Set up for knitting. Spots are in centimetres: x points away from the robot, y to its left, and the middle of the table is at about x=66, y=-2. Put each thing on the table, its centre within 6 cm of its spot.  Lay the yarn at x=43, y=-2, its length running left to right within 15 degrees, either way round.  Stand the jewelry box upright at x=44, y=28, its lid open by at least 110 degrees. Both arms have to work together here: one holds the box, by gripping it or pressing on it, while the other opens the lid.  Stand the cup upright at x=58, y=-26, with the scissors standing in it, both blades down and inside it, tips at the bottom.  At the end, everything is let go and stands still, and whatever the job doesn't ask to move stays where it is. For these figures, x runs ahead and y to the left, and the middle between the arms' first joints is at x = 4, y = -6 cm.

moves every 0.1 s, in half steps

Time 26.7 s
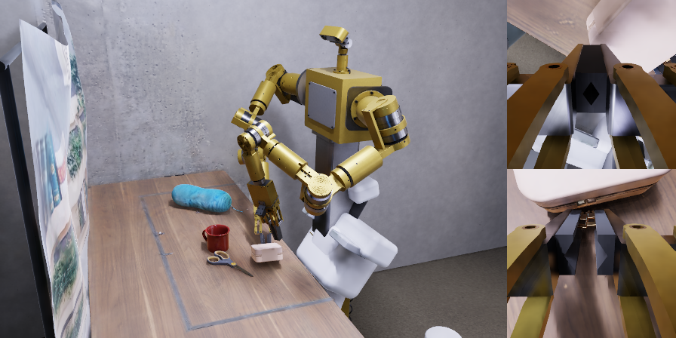C520 R512726636504580440400506501010e504639760 L520701618530594515421515560000e547636577

L459530590485456477500e439472585
L460528580479454481500e445468585
L460526568475456487500e453468585
L457524554475458491500e460468582
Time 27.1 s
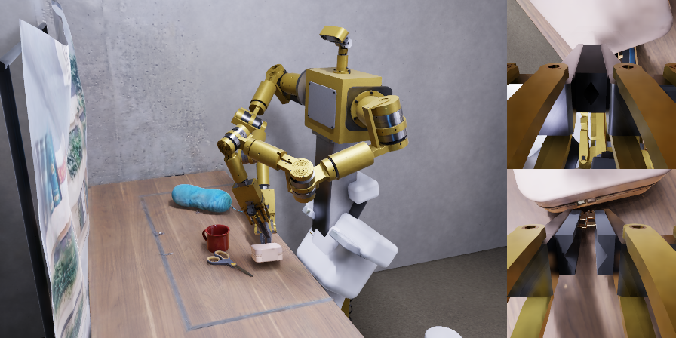C520 R512726636504580440400506501010e504639760 L511707633537592513409533524000e536630594

L458520542476460493500e466466578
L460514532476464497500e474468570
L461510524478468501500e481472559
L469506516482474503500e487478547
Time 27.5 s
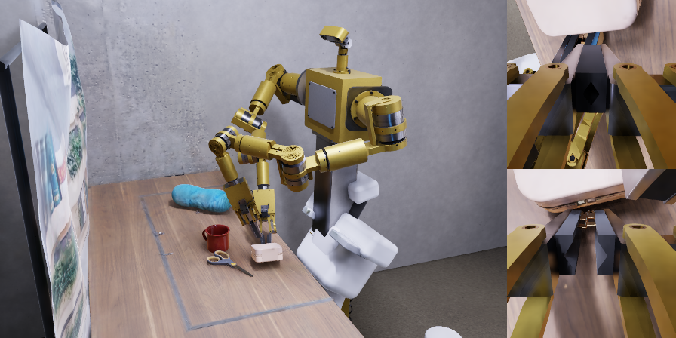C520 R512726636504580440400506501010e504639760 L503711639536593507407536493000e531624608

L476502509486480503500e492486532
L486502505492490502500e495492522
L494500502e498498508
hold
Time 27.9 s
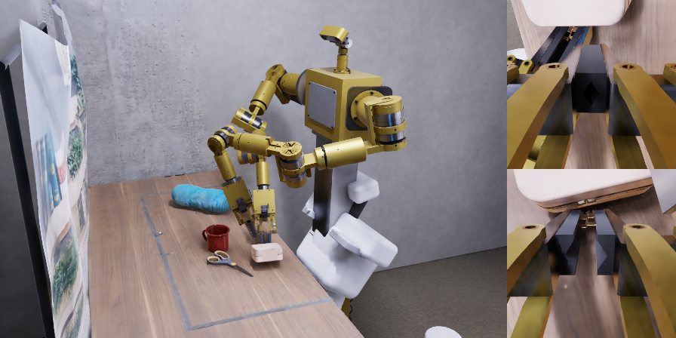C520 R512726636504580440400506501010e504639760 L500711640534594505407534484000e530622612

hold
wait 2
L500512498
L500524494500498500500
L502528494
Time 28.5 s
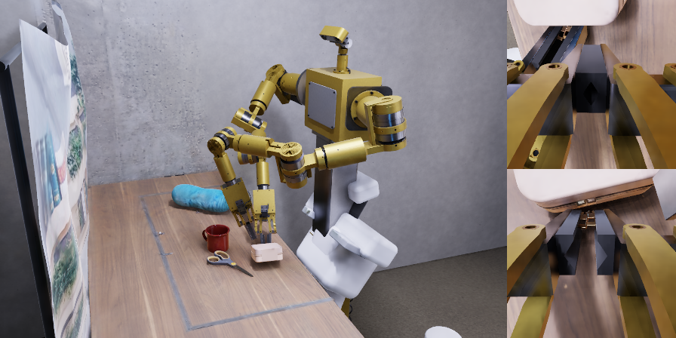C520 R512726636504580440400506501010e504639760 L499714640533594505407534484000e531623612

L502528494500498498500
L500526492
L500518496500498500500
L504516492
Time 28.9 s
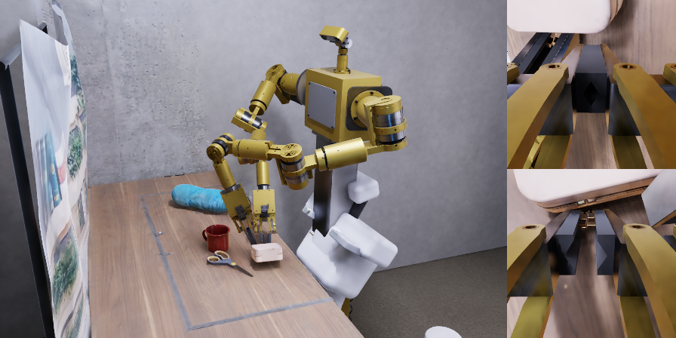C520 R512726636504580440400506501010e504639760 L499718639534594506408534483000e531625614

L505520482
L505520480
L505500486
L503482490
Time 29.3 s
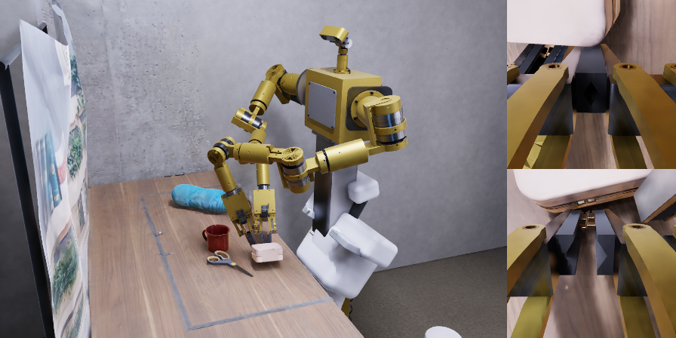C520 R512726636505580440400506500010e505639760 L500720636534594506408534483000e532626611

L500474492
L500472498
L498472498
L498480498
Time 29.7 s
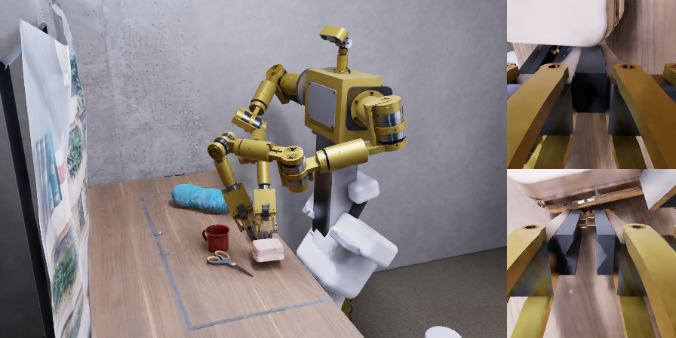C520 R513725635505579439400506500010e505639760 L501715636534594506408535483000e531625608

L498480498
L500474498
L500470498
L500470498
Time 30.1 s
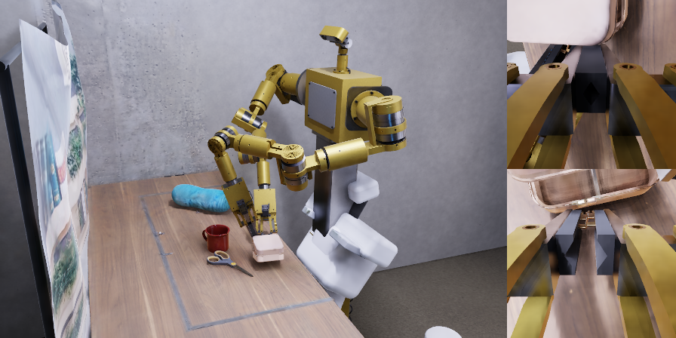C520 R513725635505579439400506500010e505639760 L501710635534594505408535483000e531623606

L500480498
L500482492
L503478488
L503476486
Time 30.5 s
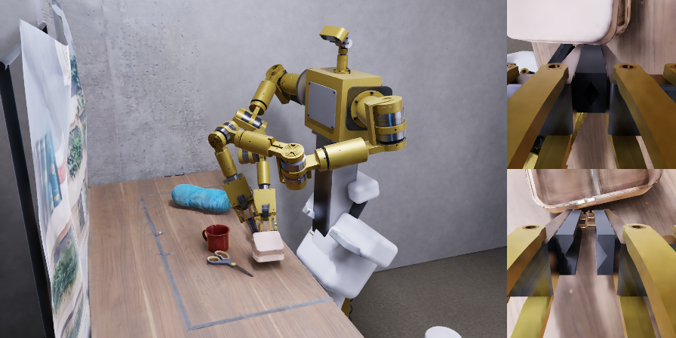C520 R513725635505579439400506500010e505639760 L501705634534594506408534483000e531621604

L503474486
L503474486
L501484490
L501488488
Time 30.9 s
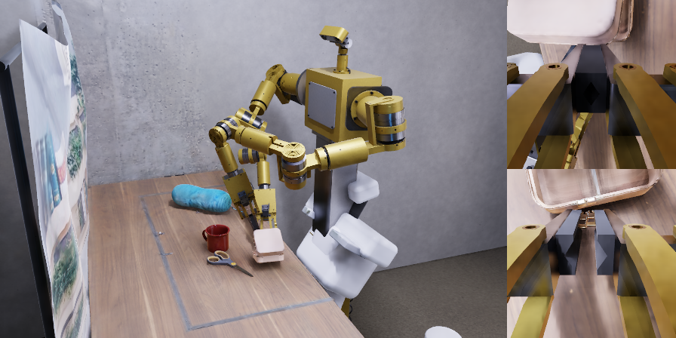C520 R513725635505579439400506500010e505639760 L502701631534594506408534483000e531619601

L503484482
L503480478
L503480478
L503482478
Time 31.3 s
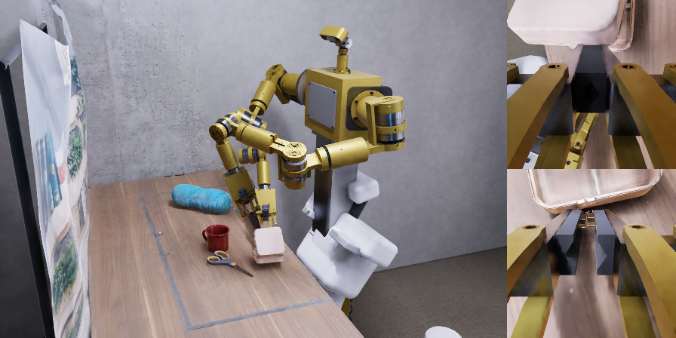C520 R513725635505580440400506500010e505639760 L503697627534594506408534483000e532618597

L503488484
L503490482
L505488478
L505488474
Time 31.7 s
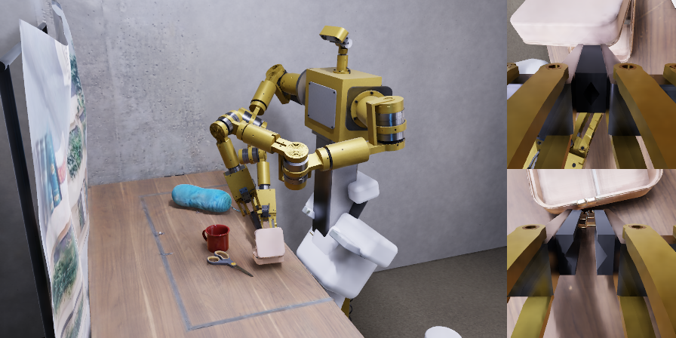C520 R513726636505580440400506500010e505639760 L504694623534594506408534483000e533617594

L503488474
L505488474
L503492482
L503496480
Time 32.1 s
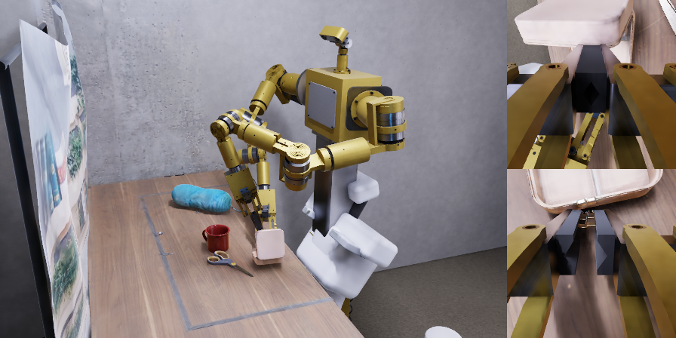C520 R512726636505580440400506500010e505639760 L505692618534594505408534482000e534617590

L505498476
L504498472
L506496472
L506496472
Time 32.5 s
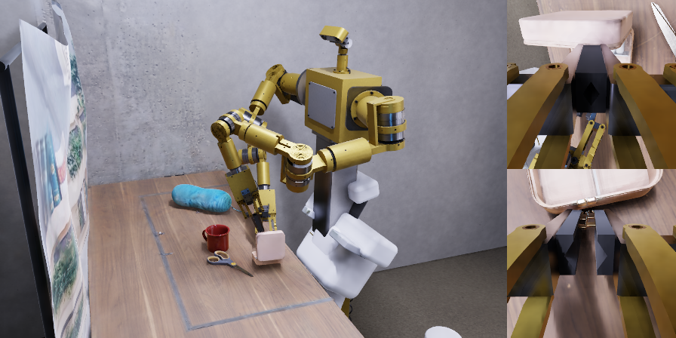C520 R512726636505580440400506500010e505639760 L506691612533594505408534482000e535617586

L503498482
L503502482
L503506476
L505506474
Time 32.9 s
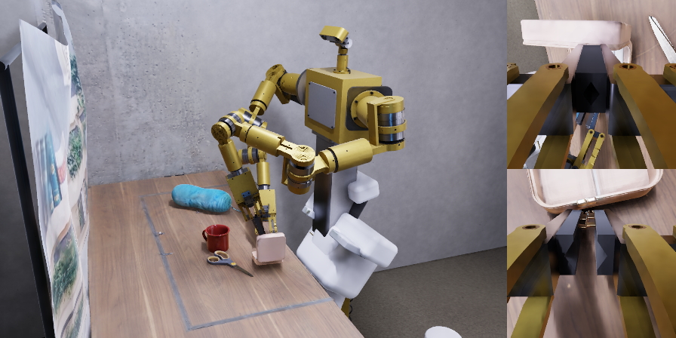C520 R512726636505580440400506500010e505639760 L506692608533594505408534483000e536617584

L507506474
L503504484
L503504482
L505506476
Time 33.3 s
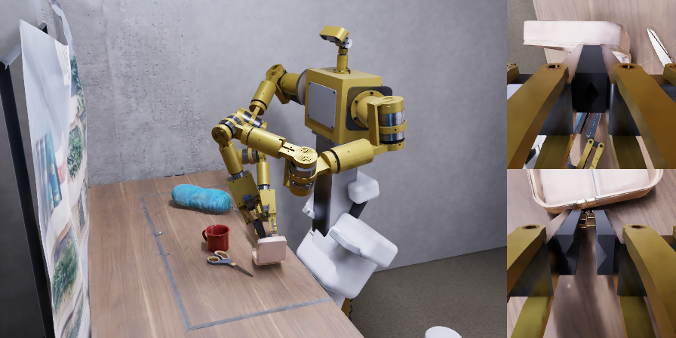C520 R512726636505580440400506500010e505639760 L507693604534594505408534483000e538617581

L506508472
L506508472
L501494490
L499482510
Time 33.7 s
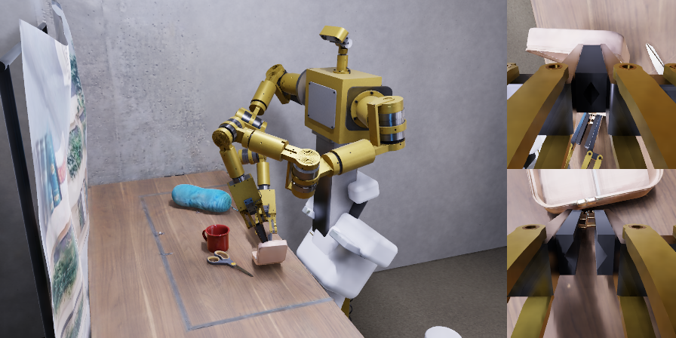C520 R512726636505580440400506500010e505639760 L508693600534594505408534482000e539618579

L495478516
L497486510
L498482504
L500476500
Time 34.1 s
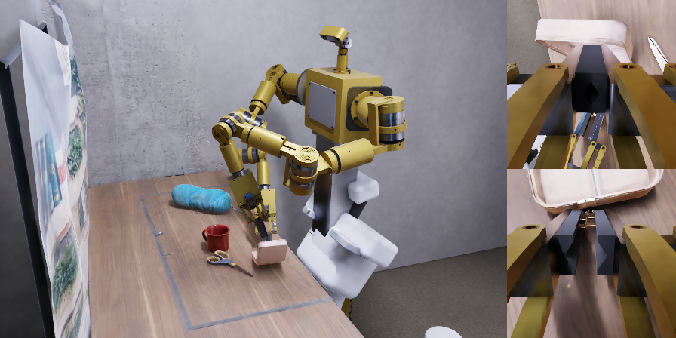C520 R512726636505580440400506500010e505639760 L508689601534594505408534482000e538616580

L498472500
L498470500
L498470500
L498472500
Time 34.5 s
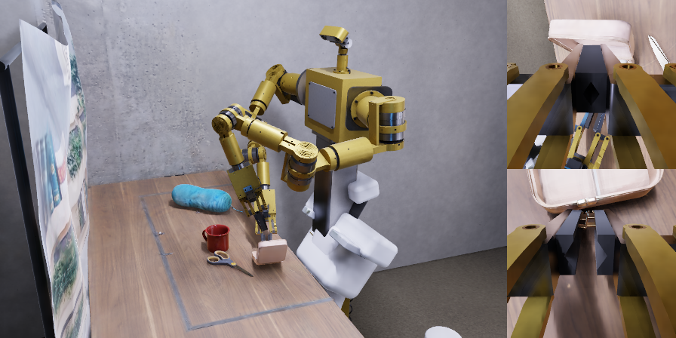C520 R512726636505580440400506500010e505639760 L508683601534594505408534483000e537613580

L498476500
L498488502
hold
hold
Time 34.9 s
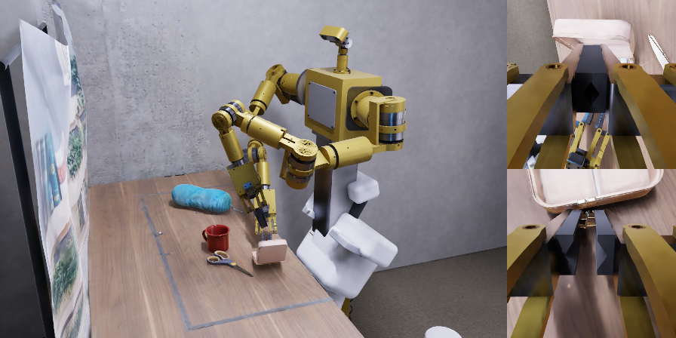C520 R512726636505580440400506500010e505639760 L508681601534594505408534483000e537611580

hold
R500500500498500500540 L500500500500498500540
R500500500498500500540 L500500500500498500540
R498500502500500500540 L500500500500500500538
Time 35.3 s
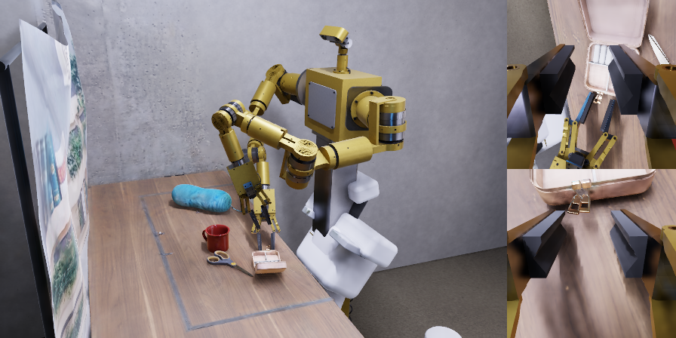C520 R512726636505580440400506501043e504639761 L508681602534594505408534482034e537611580

R500500500500500500540 L500500500500500500518
R502500500500500500540 L500500500500500500505
R502500502500500500527
R500498500500500500511
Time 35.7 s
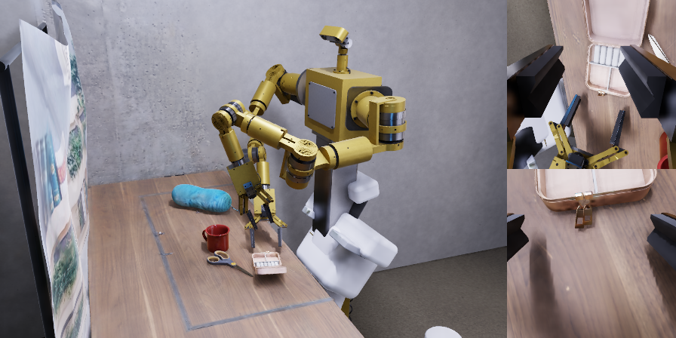C520 R512725636504579439400506501089e504639761 L508681602534594505408534482045e537611580

hold
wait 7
R498494500e496502502
R494478502e484504509
R490458509498500498500e469506518
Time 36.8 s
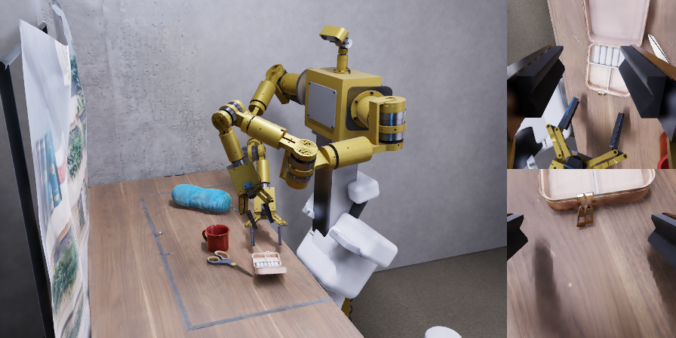C520 R512723637505580440400507501089e502640762 L508681602534594505408534482045e537611580

R485444519e455508528
R484442531e452508533
R488444539e452506533
R490454543e456504532
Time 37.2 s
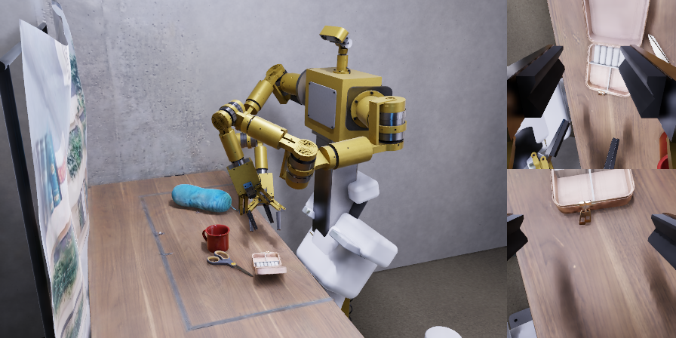C520 R511711644506579439400508501089e494641767 L508681602534594505408534482045e537611580

R492468540e463502528
R493482526500500502500e479500515
R495494510e492498504
hold
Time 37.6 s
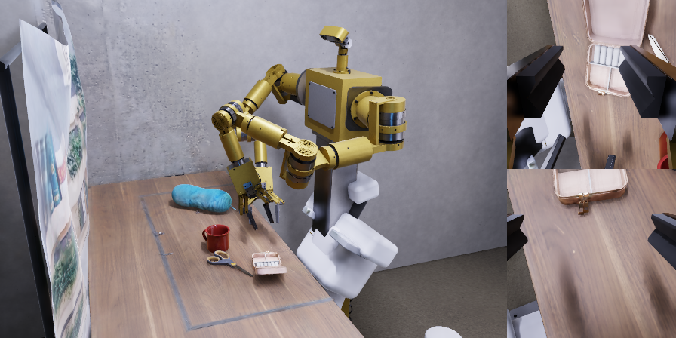C520 R510707648505579439400507501089e489641771 L508681602534594505408534482045e537611580

hold
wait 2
R494496500500502500500e502498498
R480488499500508500500e504500498
R458478500502516500500e508504496
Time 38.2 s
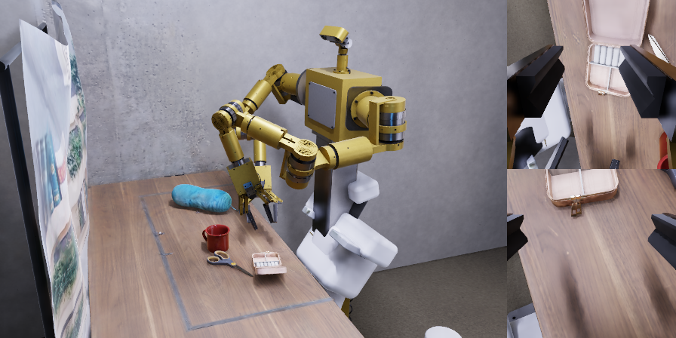C520 R506706648502580440400506505089e489641771 L508681602534594505408534482045e537611580

R436468501502524500500e512506495
R414460507500534498500e512510495
R389458522502544496500e514512497
R368460541504552494500e514512495
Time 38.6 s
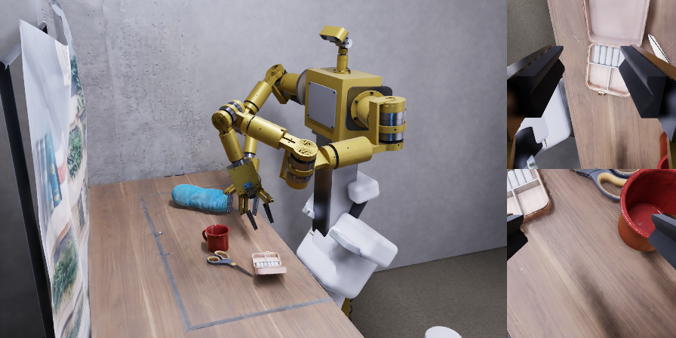C520 R483698653485581444406507534089e492643770 L508681602534594505408534482045e537611580

R353464564503562490500e514514497
R343472593503570488500e514514497
R343486625507576486500e512514497
R358502652509580481500e512512497
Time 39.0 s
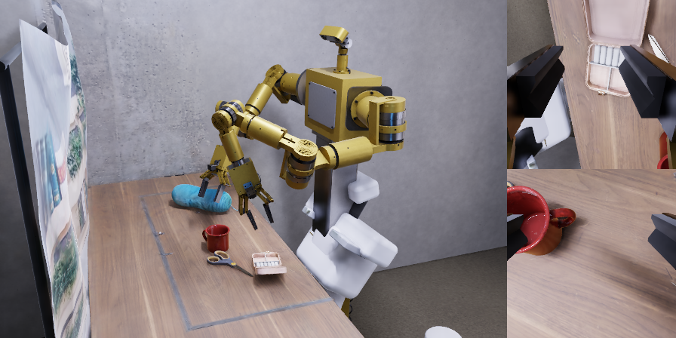C520 R449693676466586462439511579089e494645769 L508681602534594505408534482045e537611580

R383514675509584477500e510512499
R410524689511584475500e508512502
R442532691511580475500e506512502
R474534680511576477500e506512502
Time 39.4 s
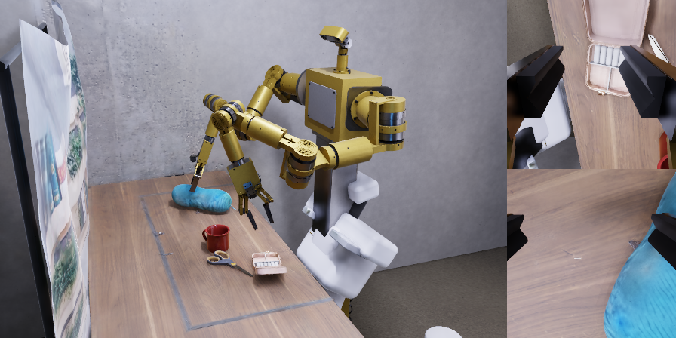C520 R432698717467594491499509600089e496647769 L508681602534594505408534482045e537611580

R498534654509566477500e506510502
R513528625509554481500e504508502
R519520591507540486500e502506502
R513512549504522492500e502504500
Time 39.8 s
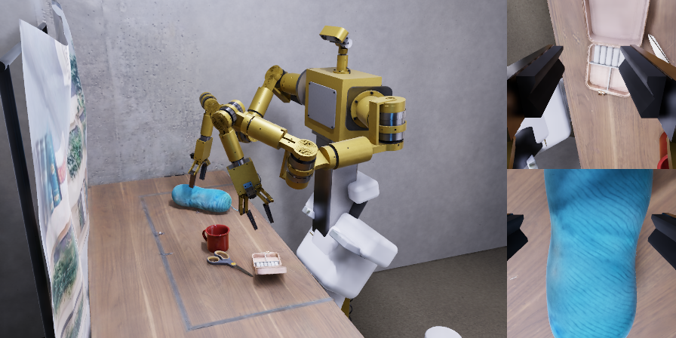C520 R434703742478597507536501593089e497649769 L508681602534594505408534482045e537611580

R505506518500508496500e502502500
hold
hold
hold
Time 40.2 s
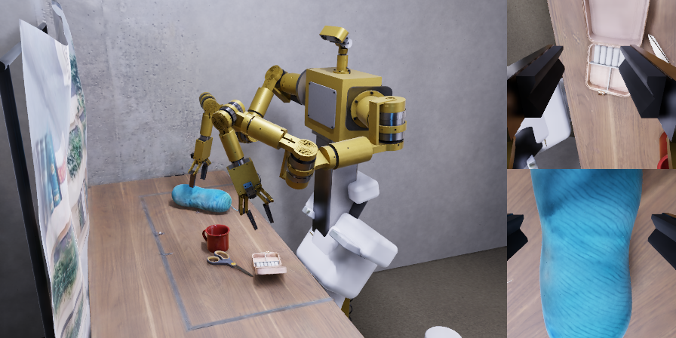C520 R435703743480598507538501592089e497649769 L508681602534594505408534482045e537611580

hold
R514500493e510502495
R539502482500504500500e529504488
R545504478e533506488
R525504487e518504493
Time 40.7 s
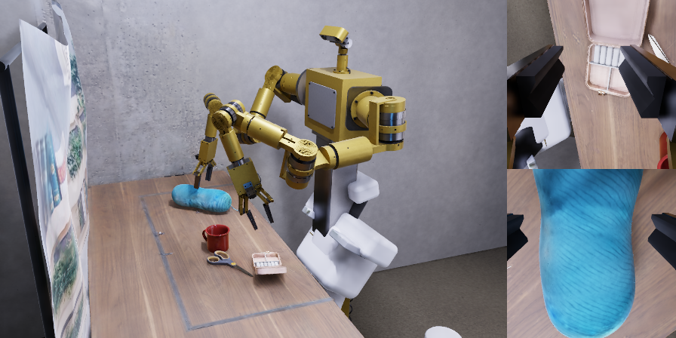C520 R441704740480598508540501592089e501650767 L508681602534594505408534482045e537611580

R508502496
hold
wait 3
R498534500e508514508
R498600500e527540523
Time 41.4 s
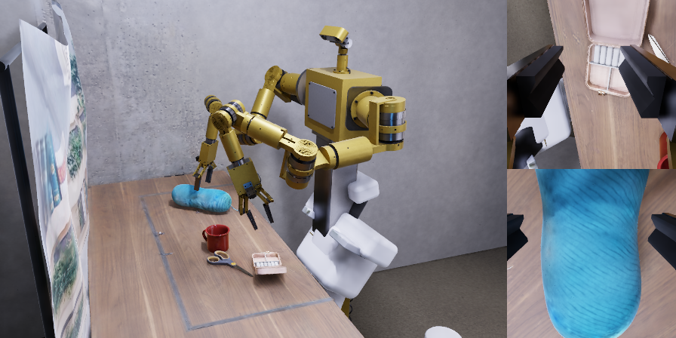C520 R440709739479597507540502592089e503652768 L508681602534594505408534482045e537611580

R506616504e532546528
R515564509e517524515
R506516508
R500502500
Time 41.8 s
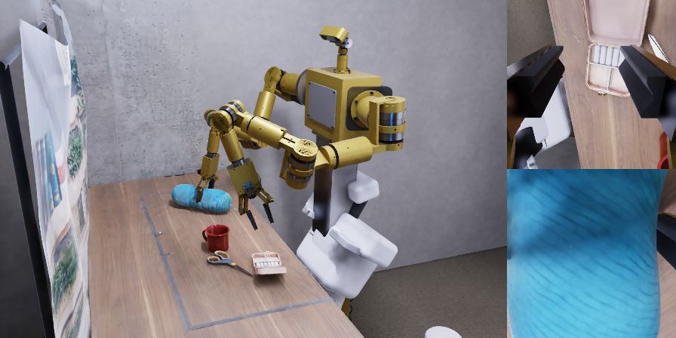C520 R442721740480598508539501592089e507657771 L508681602534594505408534482045e537611580

hold
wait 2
R500500500500500500460
R500500500500500500460
R500500500500500500460
